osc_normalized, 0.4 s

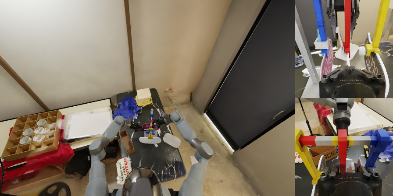R 608 -51 242, 6 77 -64, 100 -8 0, 39. L 598 -12 166, -6 -86 -50, -100 7 -1, 2. Camera -47 -12 1398, 66 -1 -75, -1 -100 1

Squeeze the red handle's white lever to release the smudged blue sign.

[-0.001, -0.002, 0.001, 0.000, -0.001, 0.005, 0.36, 0.001, 0.003, -0.004, 0.000, 0.000, 0.000, 1.00]
